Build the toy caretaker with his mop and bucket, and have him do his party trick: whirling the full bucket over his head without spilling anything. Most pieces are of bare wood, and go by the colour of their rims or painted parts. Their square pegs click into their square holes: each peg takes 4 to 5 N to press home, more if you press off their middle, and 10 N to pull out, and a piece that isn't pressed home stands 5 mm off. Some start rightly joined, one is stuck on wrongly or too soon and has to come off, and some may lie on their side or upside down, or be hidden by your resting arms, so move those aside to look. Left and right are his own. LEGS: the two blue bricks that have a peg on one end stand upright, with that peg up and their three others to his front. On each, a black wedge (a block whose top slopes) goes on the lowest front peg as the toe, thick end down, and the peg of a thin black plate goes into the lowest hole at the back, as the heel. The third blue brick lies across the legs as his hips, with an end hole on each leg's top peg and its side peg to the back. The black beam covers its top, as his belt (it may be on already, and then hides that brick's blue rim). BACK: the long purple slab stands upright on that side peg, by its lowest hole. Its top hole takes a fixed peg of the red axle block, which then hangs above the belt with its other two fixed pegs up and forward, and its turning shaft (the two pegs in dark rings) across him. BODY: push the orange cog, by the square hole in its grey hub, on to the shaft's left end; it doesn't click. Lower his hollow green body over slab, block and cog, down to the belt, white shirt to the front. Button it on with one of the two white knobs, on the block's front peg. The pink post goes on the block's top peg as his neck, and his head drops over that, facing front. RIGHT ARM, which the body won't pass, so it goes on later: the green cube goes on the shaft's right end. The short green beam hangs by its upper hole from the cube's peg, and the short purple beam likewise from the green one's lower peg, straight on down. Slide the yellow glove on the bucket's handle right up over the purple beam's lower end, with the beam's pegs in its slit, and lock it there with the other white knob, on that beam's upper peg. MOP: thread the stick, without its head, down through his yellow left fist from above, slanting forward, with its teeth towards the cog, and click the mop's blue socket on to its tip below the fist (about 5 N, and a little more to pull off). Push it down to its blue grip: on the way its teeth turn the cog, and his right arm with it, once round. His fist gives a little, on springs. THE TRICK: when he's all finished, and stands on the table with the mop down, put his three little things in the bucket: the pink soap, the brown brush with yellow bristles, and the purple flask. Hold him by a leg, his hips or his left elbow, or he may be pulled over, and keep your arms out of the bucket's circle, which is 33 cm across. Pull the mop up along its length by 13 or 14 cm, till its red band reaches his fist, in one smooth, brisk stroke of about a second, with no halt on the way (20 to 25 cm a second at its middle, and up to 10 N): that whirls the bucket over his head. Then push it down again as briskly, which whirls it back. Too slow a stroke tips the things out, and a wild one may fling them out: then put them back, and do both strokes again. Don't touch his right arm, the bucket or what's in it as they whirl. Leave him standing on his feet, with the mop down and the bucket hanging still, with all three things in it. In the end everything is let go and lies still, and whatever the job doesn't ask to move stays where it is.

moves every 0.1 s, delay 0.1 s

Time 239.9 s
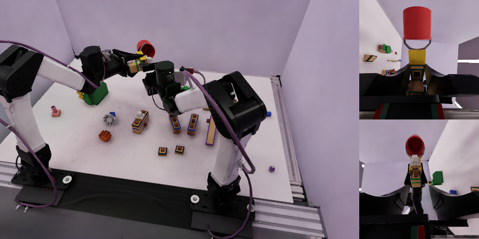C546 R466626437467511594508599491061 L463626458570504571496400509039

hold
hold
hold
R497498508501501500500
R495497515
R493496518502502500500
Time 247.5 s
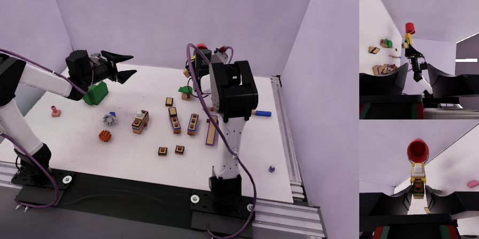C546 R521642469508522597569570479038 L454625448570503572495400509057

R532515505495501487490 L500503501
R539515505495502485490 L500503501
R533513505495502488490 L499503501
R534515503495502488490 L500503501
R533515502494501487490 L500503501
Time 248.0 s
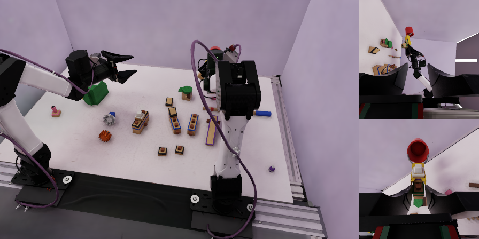C546 R534645470515525596577558473038 L454625448570503572495400509057

R538516501494502486490 L500503501
R532514501495502489490 L500503501
R534514500494502488490 L499503501
R533514499494501488490 L500503501
R540515498493501486490 L500503501
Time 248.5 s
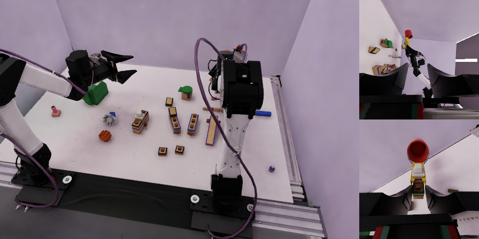C546 R546649470522528594582546467038 L454625448570503572495400509057

R534513498494501489490 L500503501
R534514497493501489490 L500503501
R533514496493500489490 L499503501
R538514495492501487490 L500503501
R532513495493501490490 L500503501
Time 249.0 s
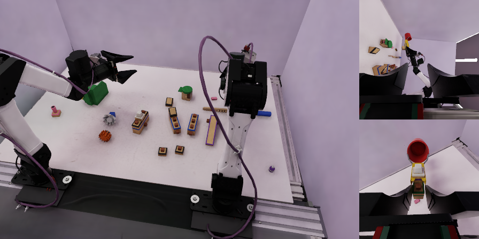C546 R562652468529531590587531461038 L454625448570503572495400509057

R534514494493501490490 L500503501
R533514493492500490490 L500503501
R539514491491501488490 L500503500
R532512493493501491490 L500503501
R532514491492501491490 L500503501
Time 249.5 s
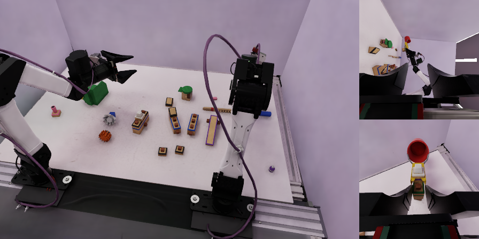C546 R577656464537534586588516455038 L454625448570503572495400509057

R529515491492500491490 L500503501
R530515491492500491490 L500503500
R529515491493500492490 L500503500
R520512494495499494490 L500503500
R510514498496498496490 L500503500
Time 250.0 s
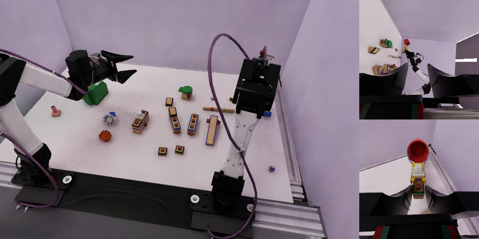C546 R588659460543537582588504452038 L454625448570503571495400509057

R504515501498498498490 L500503500
R501517502 L500503500
R502516502 L500503500
R502514502501499499490 L500503501
R503512501 L500502501
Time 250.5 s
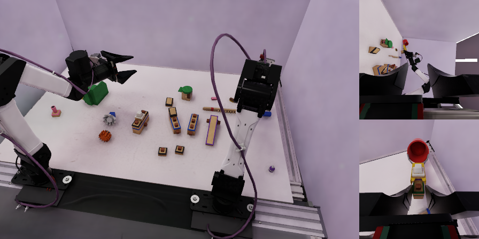C546 R589664459543539581588500453038 L454625448570503571495401509057

R503513500
R502515499
R501515498
R500514497
R499512497
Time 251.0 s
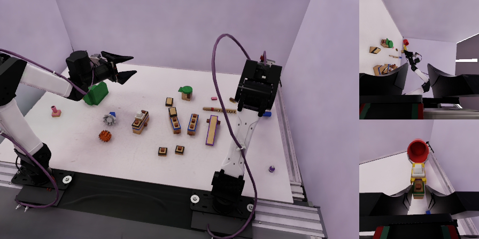C546 R591665460544537582588500453038 L454626449570504571496401509057

R498512497
R498513496
R498513496
R498513496
R498513496
R498514496
R498513496
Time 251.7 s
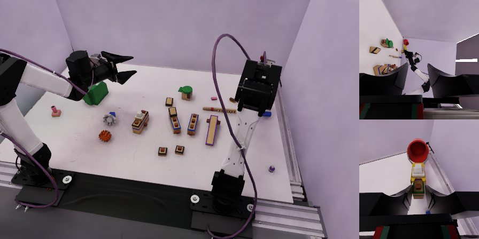C546 R591665460544537582588500453038 L454626449570504571496401509057

R499511497
R499509497
R499509497
R499509497
R498509497
R498509497
R499509497
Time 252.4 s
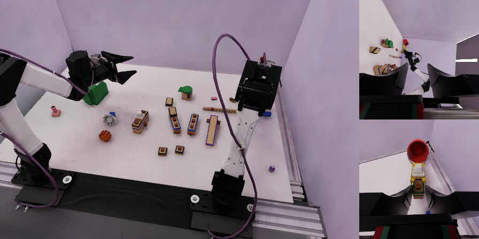C546 R591666460543537582588500453038 L454626449570504571496401509057

R499507498
R499505498
R499506498
R499506498
R499506498
R499506498
R499506498
R499505498
R500504499
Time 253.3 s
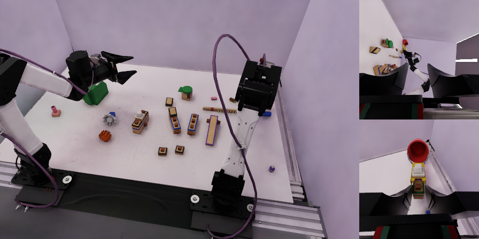C546 R590668459543538582589500454038 L454626449570504571496401509057

hold
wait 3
R500503500498500500490
R501507500
R501510500496500500490
R501511500496500501490
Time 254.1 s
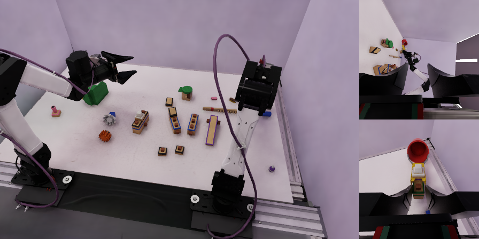C546 R590670459543539582589500454038 L454626449570504571496401509057

R502507500497500501490
R501508500497500501490
R501510500497500501490
R501511500497501501490
R501512499497501501490
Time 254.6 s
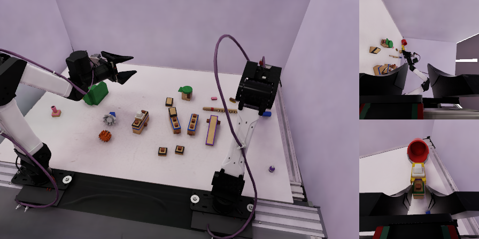C546 R591670460543538582589500454038 L454626449570504571496401509057

R500511498496501501490
R500510498496500501490
R499510497496500502490
R499510498496500502490
R499510497496500502490
R500510497496501502490
R500510497496501502490
R499510497495501502490
R499510497496500502490
R499510497496500502490
R499510498496500502490
R500510497495501502490
R500510497496501502490
R499510497496501502490
R499510497496500502490
R499510497496501502490
R499509497496501502490
R500510497496501502490
R499510497496500502490
R499510498496500502490
R499510497496501502490
R499510497496501502490
R499509497495501502490
R499510497496500502490
R499509497496500502490
R499512498496500502490
R499515497496501502490
R499518497496501501490
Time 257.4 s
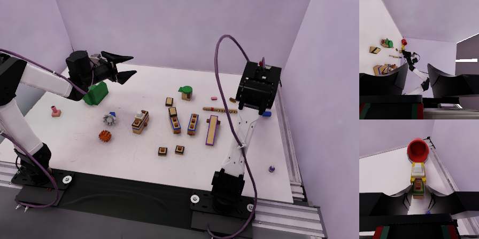C546 R591671460543538582589500454038 L454626449570504571496401509057

R499518497495501502490
R499517496495500502490
R498516495494500502490
R498516495494500502490
R498515495494501502490
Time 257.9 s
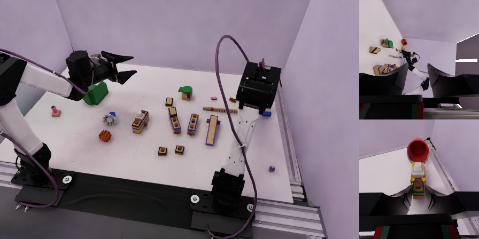C546 R591672461543536583589500454038 L454626449570504571496401509057

R498515494494501502490
R498515494494501502490
R497515495494500503490
R497515495494500503490
R497515495494500503490
R498515495494500502490
R498515494494501502490
R498515494494501502490
R498515494494501502490
R498515495494500502490
R497515495494500503490
R497515495494500503490
R497515495494500502490
R498515495494500502490
R498515495494500502490
R498515495494500503490
R498514495494500502490
R498515495494500502490
R498515495494501502490
R498515495494500502490
R498515495494500502490
R497514495494500503523
R498514495494500502523
R498515495494500502521
R498510496496500502500
R499506497497500501500
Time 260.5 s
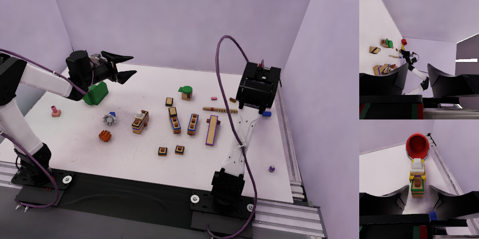C546 R591674460542539582589499454060 L454626449570504571496401509057

R499504498
R499504498
R494499488
R489494479
R475482466495498501500
R465460463496495499500
R457448474496490497500
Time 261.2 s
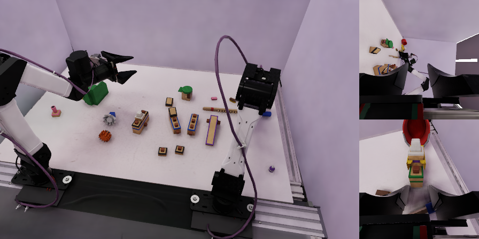C546 R587677450541547578589498455060 L454626449570504571496401509057

R452453486494486496500
R453475492490485497500
R451499488484484498500
R450505485482483498500
R457500487485485498500
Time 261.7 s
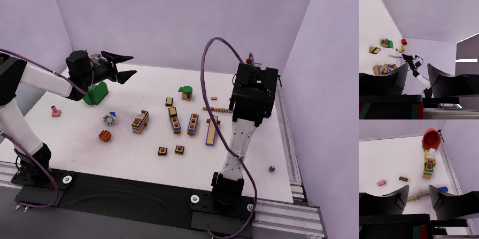C546 R572666446531551580595491470060 L454626449570504571496401509057

R454493487487484497500
R454491486488483496500
R461490488490485497500
R458489487490483497500
R457490484489482497500
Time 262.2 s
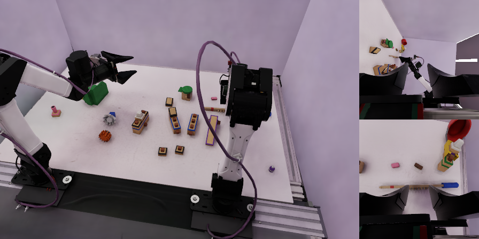C546 R558667442519561577598485488060 L454626449570504571496401509057

R463489487491484497500
R459487485491482496500
R458486483491481496500
R465485485493484497500
R462484482492482497500
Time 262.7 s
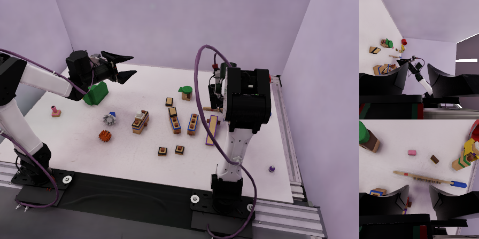C546 R543669436505572570597481512060 L454626449570504571496401509057

R462484479491482496500
R468484482493484497500
R464485478492482497500
R464486474491481496500
R471486478493484497500
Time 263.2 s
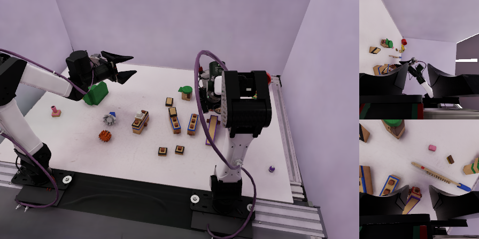C546 R533668429496579562592479532060 L454626449570504571496401509057

R467485474492481497500
R468486471491480497500
R474486475493484497500
R470487471492481497500
R471488467491480497500
